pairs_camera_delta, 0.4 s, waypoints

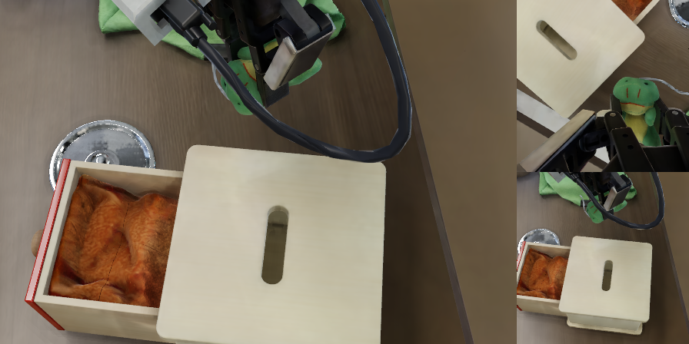R 0 -69 487, 9 58 81, -60 -62 51, 32. Camera 572, -1 -44 -90

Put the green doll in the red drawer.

position x=-76 y=+58 z=-21 rotation rx=+9.2 ry=+14.0 rz=+31.0 grip=-32
